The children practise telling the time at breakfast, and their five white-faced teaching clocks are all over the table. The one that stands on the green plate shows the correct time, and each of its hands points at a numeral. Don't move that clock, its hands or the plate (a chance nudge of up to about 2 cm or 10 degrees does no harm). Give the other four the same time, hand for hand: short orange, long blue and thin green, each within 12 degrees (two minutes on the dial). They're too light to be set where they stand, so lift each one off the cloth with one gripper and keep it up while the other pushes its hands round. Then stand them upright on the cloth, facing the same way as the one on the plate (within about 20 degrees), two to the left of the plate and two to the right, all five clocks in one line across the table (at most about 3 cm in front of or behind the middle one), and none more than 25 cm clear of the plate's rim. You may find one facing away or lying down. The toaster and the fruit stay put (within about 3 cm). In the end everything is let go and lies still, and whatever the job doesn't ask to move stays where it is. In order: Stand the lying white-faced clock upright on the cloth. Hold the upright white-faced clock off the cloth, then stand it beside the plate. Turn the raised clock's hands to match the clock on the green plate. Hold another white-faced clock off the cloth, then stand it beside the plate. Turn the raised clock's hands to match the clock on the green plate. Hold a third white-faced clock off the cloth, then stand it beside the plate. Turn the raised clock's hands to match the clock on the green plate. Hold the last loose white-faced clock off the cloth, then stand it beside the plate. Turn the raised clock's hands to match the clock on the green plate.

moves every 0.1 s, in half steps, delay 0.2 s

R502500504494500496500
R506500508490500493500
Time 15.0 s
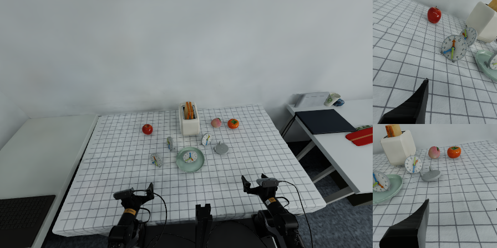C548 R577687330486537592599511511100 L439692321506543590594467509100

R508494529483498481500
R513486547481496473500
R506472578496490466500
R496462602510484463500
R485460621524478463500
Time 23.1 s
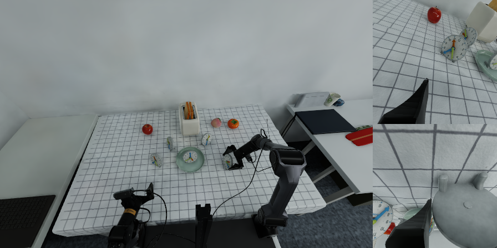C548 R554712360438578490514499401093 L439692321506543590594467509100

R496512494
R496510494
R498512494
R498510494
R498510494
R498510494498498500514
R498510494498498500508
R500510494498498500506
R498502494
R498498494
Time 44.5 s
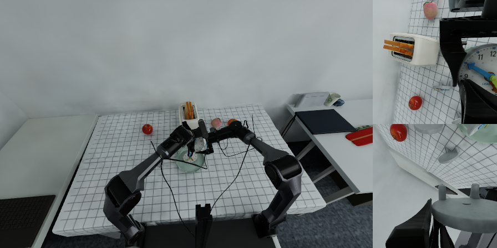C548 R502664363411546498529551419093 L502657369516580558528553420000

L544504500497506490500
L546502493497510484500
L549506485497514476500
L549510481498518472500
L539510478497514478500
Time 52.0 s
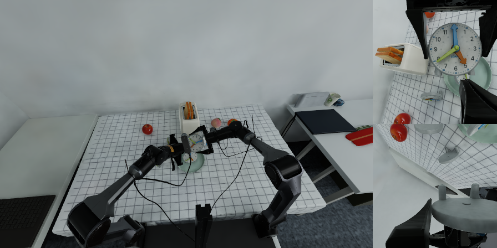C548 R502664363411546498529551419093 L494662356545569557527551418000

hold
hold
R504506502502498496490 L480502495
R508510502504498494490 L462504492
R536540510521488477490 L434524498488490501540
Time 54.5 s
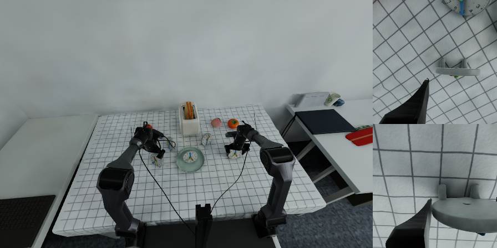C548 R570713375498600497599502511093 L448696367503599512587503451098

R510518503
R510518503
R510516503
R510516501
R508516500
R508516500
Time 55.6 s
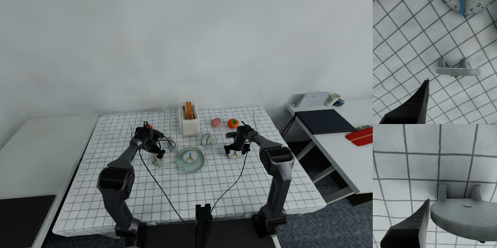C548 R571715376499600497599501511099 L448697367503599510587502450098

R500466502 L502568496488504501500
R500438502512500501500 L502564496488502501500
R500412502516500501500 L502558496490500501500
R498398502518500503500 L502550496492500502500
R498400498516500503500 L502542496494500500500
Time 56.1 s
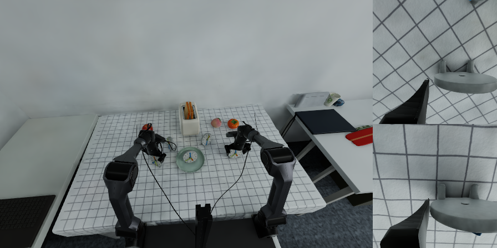C548 R572712377499600501599501511099 L447708366502600502586499449098

R498428496512500503500 L502530496
R498454496506500500500 L502520496
R498474496 L502512496
R498482496 L502508496
R498482498 L502508496
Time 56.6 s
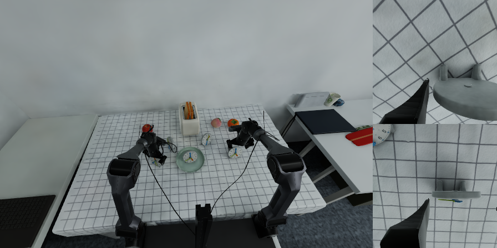C548 R572699377498599510599500511099 L447714366502600498586498449098

R498482498 L502508496
R496484498 L502506496
R496486498
R498490500
R498494500
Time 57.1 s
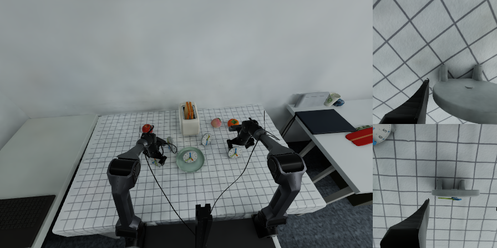C548 R572698377499600510599500511099 L447715365501600498586498449098

hold
hold
hold
L500500500498500500479
L500498500500500500479
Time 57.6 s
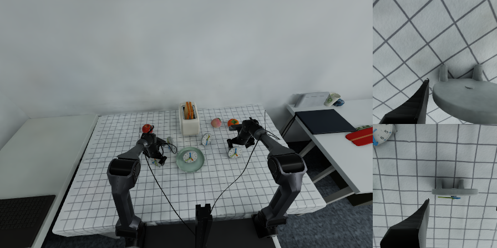C548 R572697377498599510599500511099 L447715365501600498586498449098

L500498500500500500486
L500498500500500500486
L500500500500500500486
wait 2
L500486500
L500472502504500500490
L504426504514498497490
L506382506522496495490
R492496500504494502500 L530352504523480483490
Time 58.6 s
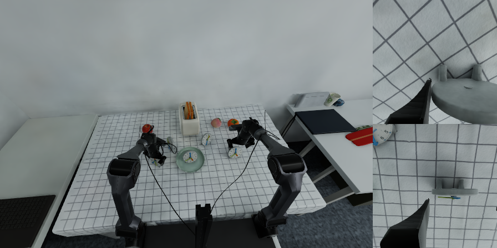C548 R572697377498599510599500511099 L447714365502600499586498449092

R482490499506486502500 L554342499520464469490
R450470493518462503460 L589374489505442452490
R420454490528438504460 L615406482493428440490
R397438482540418504460 L629446481478422433490
R385426478548408505460 L633466483466422430490
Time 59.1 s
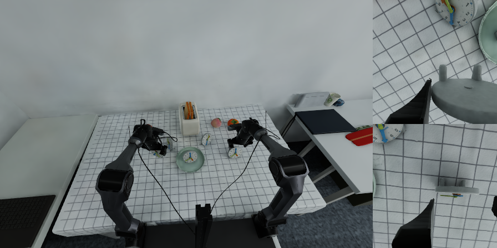C548 R568693376497599515597500523075 L456689366516598511594488467092

R384420465554404503460 L631474487458424430490
R384418458556404503465 L627482489452424429490
R391416448560408499481 L621476493448426429490
R395414442564410500500 L616466496446428431490
R403420441562418497500 L608438502442432431490
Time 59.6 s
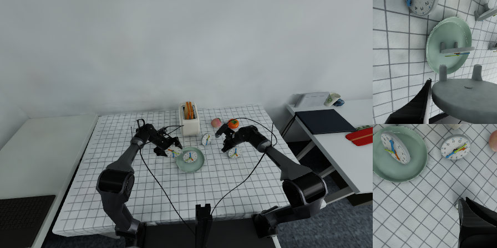C548 R545676369477589539564484575001 L482683362554584507581446525092

R409424441560426497500 L602418504438434430490
R412446463544450498500 L582416505441446437490
R415464483528470502500 L566420506447456445490
R428482500514488503500 L542442504466472464490
R441490511508496502500 L524462501479484479490
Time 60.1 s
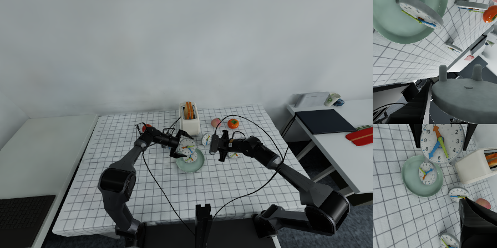C548 R526661357453572551519452586000 L502671363582557510531442575092

R463498514 L512480501491492489490
R477500513 L506486498496496494490
R487500509 L506488498
R491500510 L504490498
R491500510 L504488498
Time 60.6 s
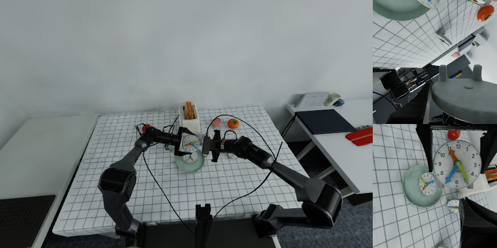C548 R518659357452570552515448584000 L505666364586549512517449584092

R492500508 L504490498
R494500506 L502492498
R496500504 L502496500
hold
hold
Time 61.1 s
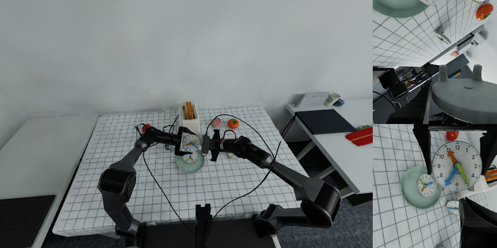C548 R517659358451570553516448584000 L506665364587548513516449584092

hold
hold
R476500493497508490500
R453502485493516480500
R443504481491522473500
R449510481492526469500
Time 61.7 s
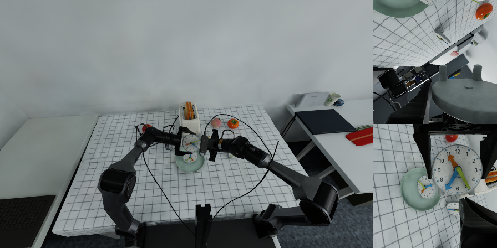C548 R514659357453570553517448584000 L506665364587548513516449584092

R459514488492524471500
R466516492493522474500
R486518499495514482500
R502520504497510488500
R507526512498506494500
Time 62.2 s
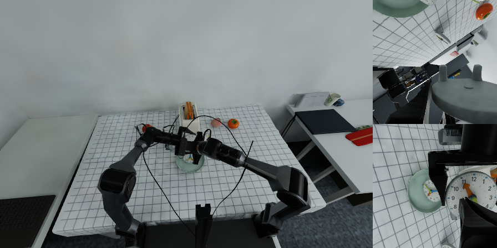C548 R501660354471579555518448584000 L506665364587548513516449584092

R507530520498504496500
R507526518
R507520514
R510514509
R510512507
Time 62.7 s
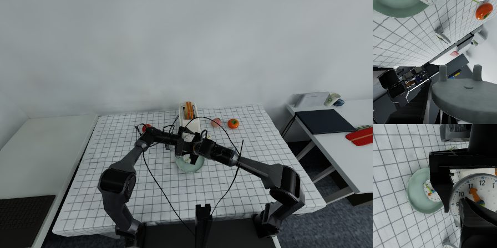C548 R499664356475580555519449584000 L506665364587548513516449584092

R502510506
R494506506
R489500509500496506500
R487498511497490514500
R487496513497484520500 L500498496
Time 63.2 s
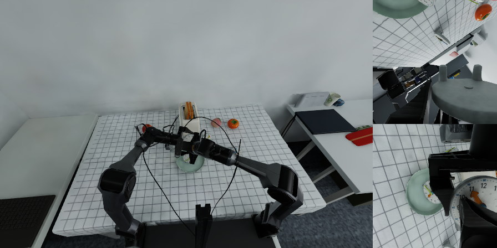C548 R498665357474580555520449584000 L506665364587548514515448584092

R491494516499482520500 L500498494
R495492518499486518500 L502498494
R499492520499490514500 L502498494
R505492520500494506500 L502498494
R511494521 L502498494
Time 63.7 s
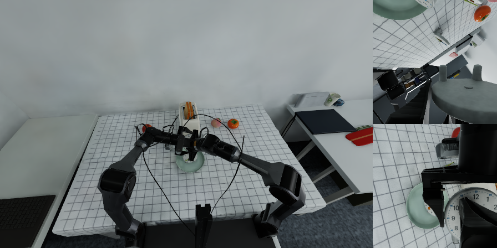C548 R494662360459576551519453586000 L506666365587548514515448584092

R515492525 L502498494
R519492527 L500498496
R523498523499506490500
R527502520497510482500
R531506518497514474500
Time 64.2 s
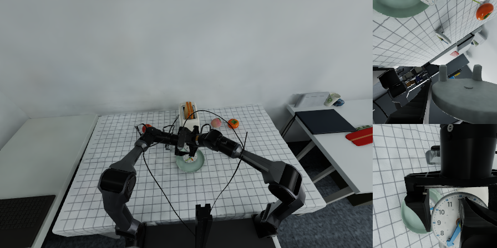C548 R494659364455573551519452586000 L506665364587548512516449584092

R535510516498518470500
R539514510498518472500
R542516506497516474500
R544518504497512480500
R542518502497508486500
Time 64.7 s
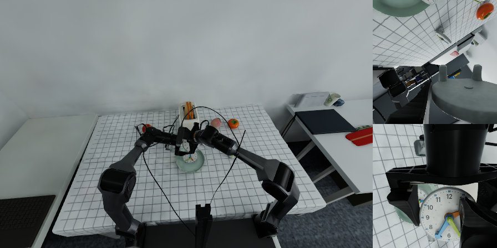C548 R498658367468578554519449584000 L506665363587548512516449585092

R536516498497504490500
R534516494496504492500
R530514498496504494500
R526512499496504494500
R522510501498504494500
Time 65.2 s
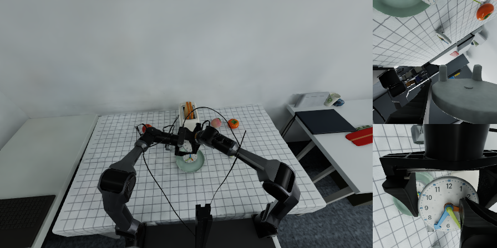C548 R501659366473579555519448584000 L506665363587548512516449585092

R520510501498504494500
R520508501498504494500
R520508501496502496500
R518508501
R514508501
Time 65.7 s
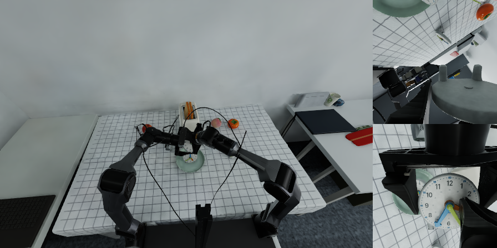C548 R502659366474579555519448583000 L506665363587548513516449585092

R508506498
R504506498
R502506498
R500504498
R500504498
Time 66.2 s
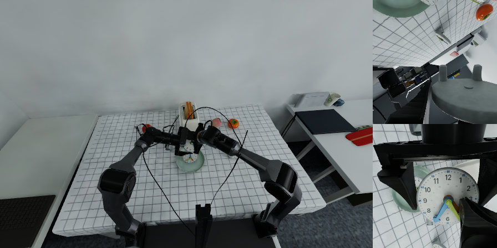C548 R504659367475580555520449584000 L506665364587548513515449585092

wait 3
R504504498
R506506496
R506504498
hold
R500482492
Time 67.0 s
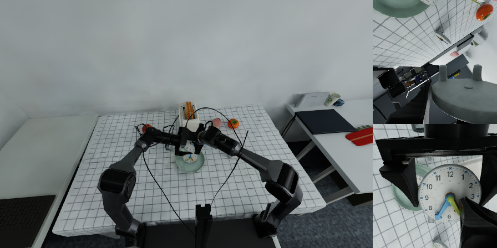C548 R505660366476581554519449584000 L506665364587548513515449585092

R501464482
R499460480
R493456484504500504500
R487458489508498506500 L500502504
R486464495508498506500 L500502504
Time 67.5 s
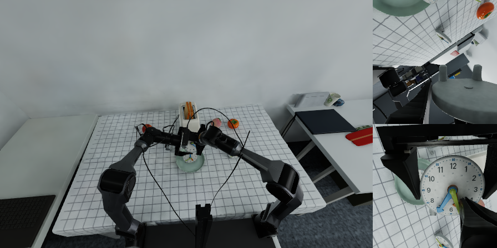C548 R507660364480583552519451585000 L506665363587547512516449585092

R505482488508498506500 L500502504
R521496479508498508500 L500502504
R525502475508498508500 L500502504
R519502479509498511500 L500504504
R502494492509498511500 L500504502
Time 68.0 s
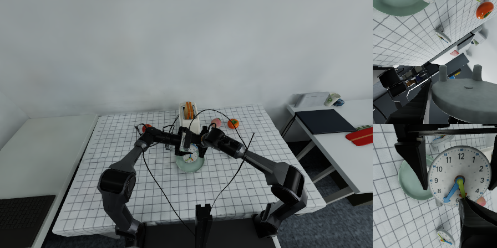C548 R511661360481584551518452586000 L506665363587547512516449584092

R490490505509496511500 L500504502
R479492517509496511500
R477498523509496511500
R479496521510498509500
R481494517508498508500
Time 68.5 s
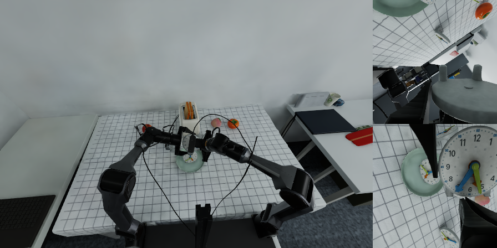C548 R514665359480583552518451585000 L506665364587547513516448584092

R476496501508498506500
R469502488508498506500
R459504484506498506500
R449500481506498506500 L500498496
R445496483506496508500 L500498496
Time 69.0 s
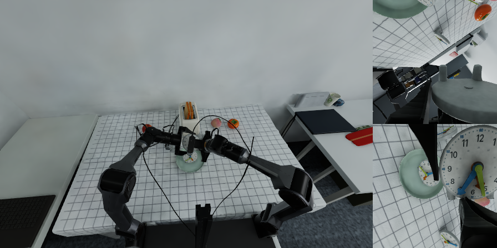C548 R513667359480582553519450584000 L506665364587548514515448584092

R445494485506498506500 L500498496
R444490491506498506500 L502496494
R444486495504498506500 L502496494
R446482499504498506500 L502496494
R446480503504498506500 L502496494
